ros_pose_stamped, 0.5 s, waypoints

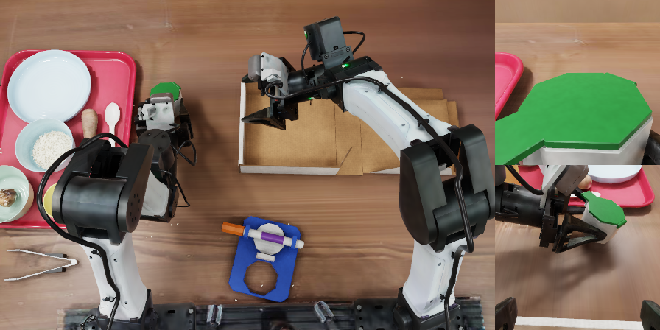R 407 38 142, 2 87 -49, 100 -3 0, 79. L 439 213 52, 96 3 -29, 3 -100 0, 63. Camera 45 44 905, 29 0 -96, -2 -100 -1
right_pose: {position: {x: 0.4069, y: 0.0377, z: 0.1420}, orientation: {x: -0.619, y: -0.601, z: -0.362, w: 0.353}}
right_gripper: {position: 0.0790}
left_pose: {position: {x: 0.4393, y: 0.2130, z: 0.0518}, orientation: {x: -0.804, y: -0.013, z: -0.595, w: 0.007}}
left_gripper: {position: 0.0633}

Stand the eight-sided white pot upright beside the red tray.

right_pose: {position: {x: 0.4068, y: 0.0378, z: 0.1422}, orientation: {x: -0.619, y: -0.601, z: -0.362, w: 0.354}}
left_pose: {position: {x: 0.4365, y: 0.2131, z: 0.0293}, orientation: {x: -0.811, y: -0.010, z: -0.585, w: 0.010}}
left_gripper: {position: 0.0520}
